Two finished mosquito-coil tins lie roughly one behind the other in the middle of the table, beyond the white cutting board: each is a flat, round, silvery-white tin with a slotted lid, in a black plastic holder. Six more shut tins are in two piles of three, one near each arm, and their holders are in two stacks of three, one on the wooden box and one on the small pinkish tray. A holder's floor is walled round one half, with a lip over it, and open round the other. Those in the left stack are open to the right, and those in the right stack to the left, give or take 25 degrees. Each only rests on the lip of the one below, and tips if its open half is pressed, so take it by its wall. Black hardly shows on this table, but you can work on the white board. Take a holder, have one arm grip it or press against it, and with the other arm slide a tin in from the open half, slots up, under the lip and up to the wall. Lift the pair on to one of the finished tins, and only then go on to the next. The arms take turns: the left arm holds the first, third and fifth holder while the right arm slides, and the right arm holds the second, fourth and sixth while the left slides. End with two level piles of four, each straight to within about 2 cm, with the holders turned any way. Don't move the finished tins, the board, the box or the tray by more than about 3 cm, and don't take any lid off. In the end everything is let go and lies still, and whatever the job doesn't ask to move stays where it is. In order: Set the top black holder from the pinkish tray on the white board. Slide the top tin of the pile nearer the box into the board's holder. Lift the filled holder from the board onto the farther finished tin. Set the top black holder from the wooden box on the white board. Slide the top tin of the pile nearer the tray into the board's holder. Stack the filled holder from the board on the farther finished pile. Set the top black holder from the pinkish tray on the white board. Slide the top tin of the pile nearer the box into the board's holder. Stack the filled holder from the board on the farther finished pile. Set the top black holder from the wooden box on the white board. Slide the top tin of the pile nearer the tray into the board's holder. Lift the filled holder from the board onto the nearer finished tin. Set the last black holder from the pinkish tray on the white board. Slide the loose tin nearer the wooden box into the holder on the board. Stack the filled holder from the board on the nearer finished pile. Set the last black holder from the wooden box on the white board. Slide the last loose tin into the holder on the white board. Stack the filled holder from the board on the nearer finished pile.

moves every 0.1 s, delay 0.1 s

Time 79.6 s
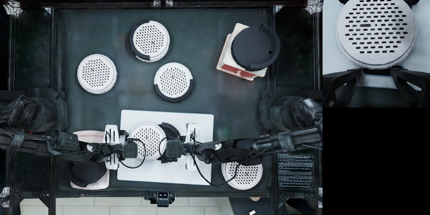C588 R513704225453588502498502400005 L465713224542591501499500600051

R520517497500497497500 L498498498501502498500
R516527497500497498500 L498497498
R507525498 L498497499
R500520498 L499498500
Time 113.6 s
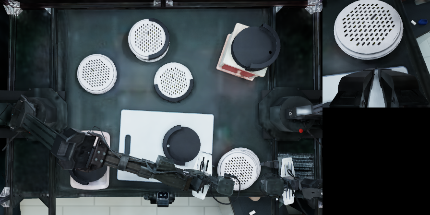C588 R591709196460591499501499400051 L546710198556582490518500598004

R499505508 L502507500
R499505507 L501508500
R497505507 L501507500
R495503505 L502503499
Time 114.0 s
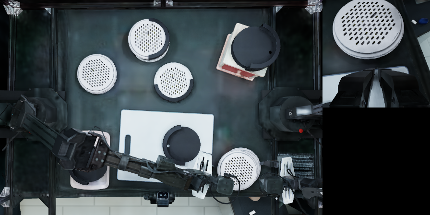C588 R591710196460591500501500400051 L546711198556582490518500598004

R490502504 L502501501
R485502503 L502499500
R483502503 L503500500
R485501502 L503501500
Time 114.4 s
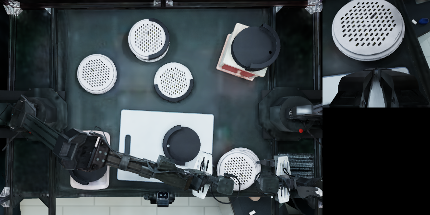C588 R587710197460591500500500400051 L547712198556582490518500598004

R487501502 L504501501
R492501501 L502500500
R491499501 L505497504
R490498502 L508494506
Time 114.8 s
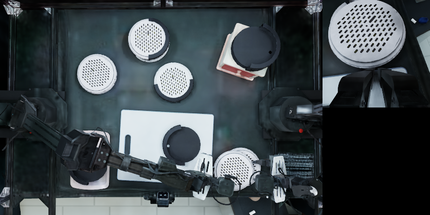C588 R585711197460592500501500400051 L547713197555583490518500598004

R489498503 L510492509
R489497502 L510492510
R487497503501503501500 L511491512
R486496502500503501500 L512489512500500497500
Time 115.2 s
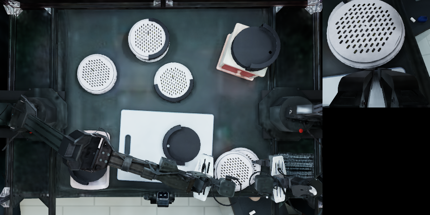C588 R585711197461592500502501400051 L547713196553584489519500598004

R487496503500503502500 L512490514500499497500
R487497503500503502500 L512490514500499497500
R486497503500503502500 L512489514500499496500
R487497503500503502500 L512489514500499496500
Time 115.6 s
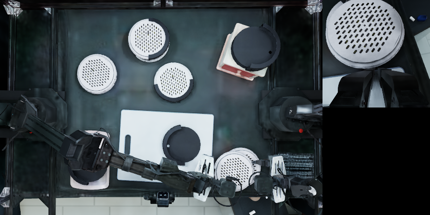C588 R585711197462592500503501400051 L547713195552584489520500598004

R487497504501504502500 L512489514500499496500
R487496503500503502500 L512490515500499496500
R487496503500503502500 L512490516500498496500
R487496503500504502500 L512490516500498496500
R486496503500504502500 L512490515500498496500
R486496503500503502500 L512489515500498496500
R486496503500503502500 L512490515500498496500
R483493506500503502500 L509484517500498496500
R479489508500503502500 L507478520500498496500
R470478514500503502500 L499465528500497496500
R462470521500503503500 L493452535500496496500
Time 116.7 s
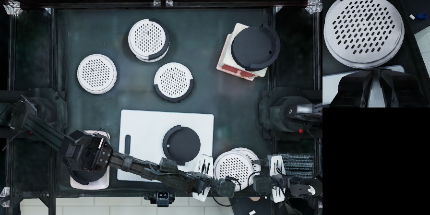C588 R583710198462592499505501400051 L545713196551585489520500598003

R459469525499503503500 L489447539500495496500
R458471526499503502500 L487450541499495495500
R460475525499504502500 L489458542500495494500
R458479526498504503500 L487466544500494494500
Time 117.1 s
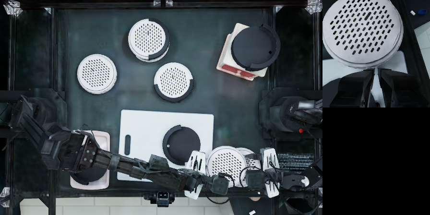C588 R574702205463593500508503400051 L536704202548587491518500598003

R455482527498503504500 L483471544500494495500
R458485522497503504500 L486477539500495495500
R458491522497502504500 L486486539500495496500
R457496521497501505500 L485494538500495496500
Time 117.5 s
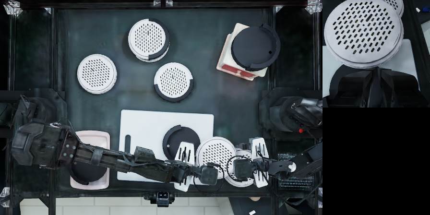C588 R565700214464593500509504401051 L527700210548587493514500599003

R458498519497502505500 L485498536500495496500
R464503515497502505500 L491500533500496495500
R469505511497502505500 L497501529500497495500
R472504508497501505500 L501501526500497495500
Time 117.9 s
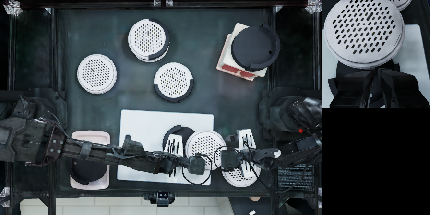C588 R556703220464593499510503401051 L518704215547588494512500599003

R476503507498501504500 L504498524500497495500
R478501506498501504500 L506495524500497494500
R480500505498501505500 L508491522500497494500
R480499504497501505500 L509489520500497494500
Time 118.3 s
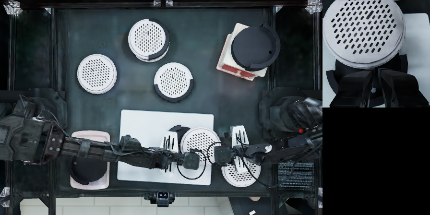C588 R552706222464593499511504401051 L515709218546589495511500599003

R481499503497501505500 L509490520500497494500
R481498503498501505500 L508491521500497494500
R482498503498501505500 L510489520499498493500
R482496502498501505500 L511487518499498493500
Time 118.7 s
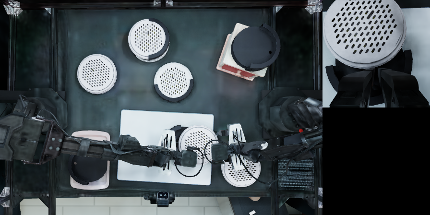C588 R551709224464593499511503401051 L513711219545589496510500599003

R484494501498501505500 L512486519500498494500
R485492500497501505500 L513483516500498494500
R485492499497501505500 L513484517500498494500
R486492499497501505500 L513483516500498494500
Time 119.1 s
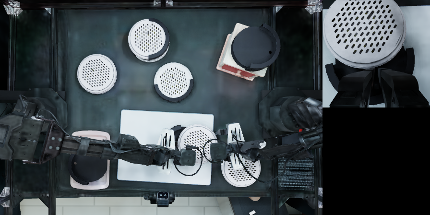C588 R550710224464593500511504401051 L512712219545589495510500600003

R485491499497501505500 L514483516500498494500
R485491499497501505500 L513483517500498494500
R485491498497501505500 L514483516500498494500
R486493499497501505500 L514485517500498494500
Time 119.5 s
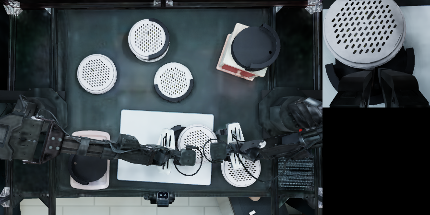C588 R550710224464593499511504401051 L512712219545589495510500600003

R486495501497501505500 L514487519500498494500
R490499501497501505500 L510493515500498494500
R493502500498501505500 L507497511500498494500
R498503500498501504500 L501499507500498494500
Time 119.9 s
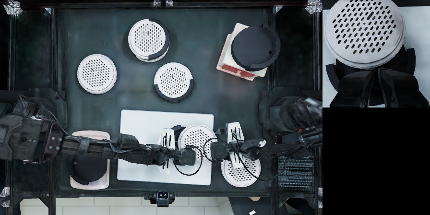C588 R551711225463593499511503401051 L513712220547588496509500600003

R503503499498501503500 L496498502500499495500
R502501498498500503500 L493484500500499497500
R500499498498500503500 L490473499
R499499498499499503500 L477475499500496503500
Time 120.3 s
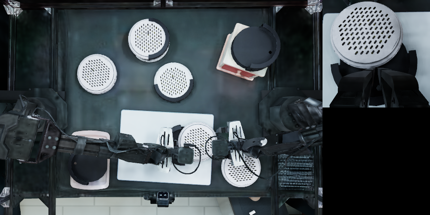C588 R551712226461592499509503400051 L513710221551586497507500600003

R499500498499500503500 L464484498500493506500
R499500497499499503500 L456498496501492507500
R500501497 L453509497501492507500
R500501497 L465511499501495505500
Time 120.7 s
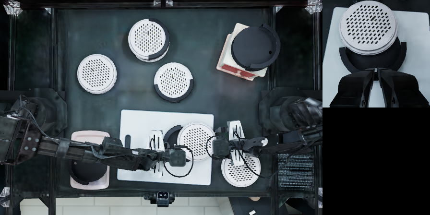C588 R550712226458591498509503400051 L503704219548588500498501600003

R501501497 L476520501502498504500
R502502497 L482529502501498504500
R502501497 L490528503501499503500
R502501497 L498524504502500504500
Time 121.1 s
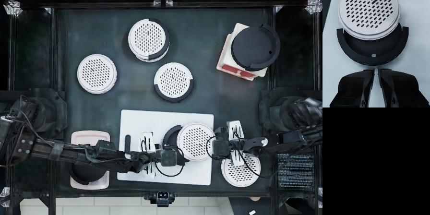C588 R550712225457590498510502400051 L497708218546589502494501600003

R500501498 L505516504502500503500
R500502499 L512510505
R492500498 L511507504
R485499498 L507506506
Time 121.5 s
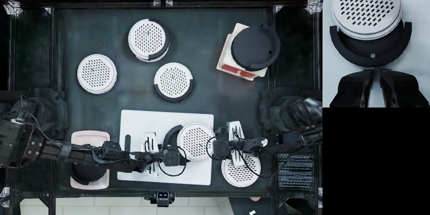C588 R550713225458591498510502401051 L500712218545589502495500600003

R473497496 L502506507
R468496497 L502505506
R471496498 L501506507
R474494498498501502500 L500506507
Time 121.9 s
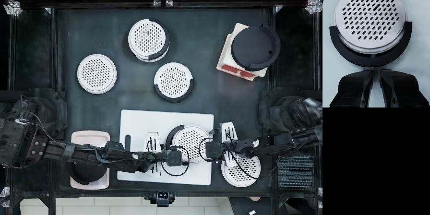C588 R544714224458591498511503401051 L501712218545589502494500600003

R478493497 L500505507
R480492498 L500504508
R482492499 L500504508
R482491498499501503500 L501503507
